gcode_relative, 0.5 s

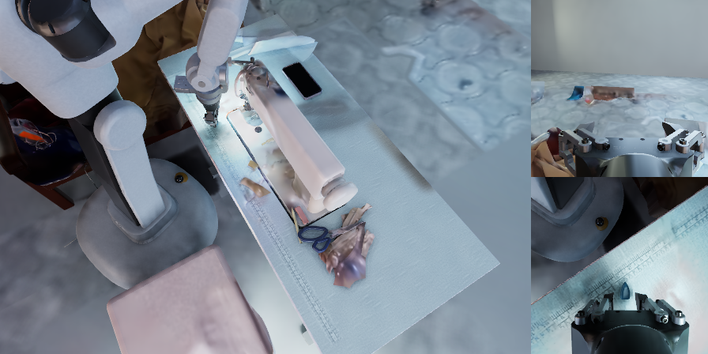R 252 -190 18, 12 18 -98, 80 56 20, 32. L 536 218 202, 95 -14 -29, -15 -99 -1, 102. Camera -165 -776 945, 35 31 -89, 65 -76 -1

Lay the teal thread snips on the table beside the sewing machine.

T1 G91 G1 X0.3 Y0.2 Z-5.4 A-0.1 B-0.6 C0.0 S17.6
